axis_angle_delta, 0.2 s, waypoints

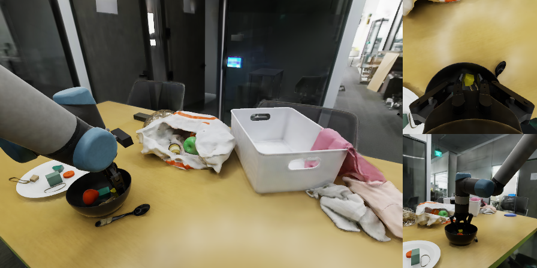R 454 88 45, 11 -12 -99, -44 -89 6, 35. Camera 115 -322 454, 83 34 -44, 37 -93 0

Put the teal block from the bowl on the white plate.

position: -0.4 0.8 2.0; rotation: 0.90 0.01 -0.44 2.3; gripper: 3.6
